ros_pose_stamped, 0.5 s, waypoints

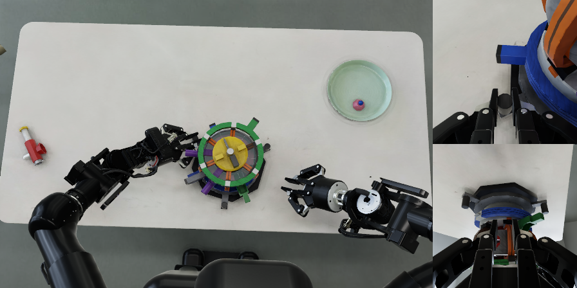R 304 -147 137, 23 59 -77, -92 38 2, 22. L 435 104 45, 44 -68 -59, -84 -55 1, 18. Camera 140 29 1358, 21 1 -98, 5 -100 0
right_pose: {position: {x: 0.3043, y: -0.1468, z: 0.1366}, orientation: {x: -0.519, y: 0.785, z: 0.195, w: 0.276}}
right_gripper: {position: 0.0224}
left_pose: {position: {x: 0.4347, y: 0.1035, z: 0.0448}, orientation: {x: 0.785, y: -0.423, z: 0.397, w: 0.219}}
left_gripper: {position: 0.0185}

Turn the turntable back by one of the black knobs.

right_pose: {position: {x: 0.3044, y: -0.1468, z: 0.1365}, orientation: {x: -0.520, y: 0.785, z: 0.195, w: 0.275}}
right_gripper: {position: 0.0227}
left_pose: {position: {x: 0.4365, y: 0.1029, z: 0.0457}, orientation: {x: 0.785, y: -0.420, z: 0.400, w: 0.216}}
left_gripper: {position: 0.0273}
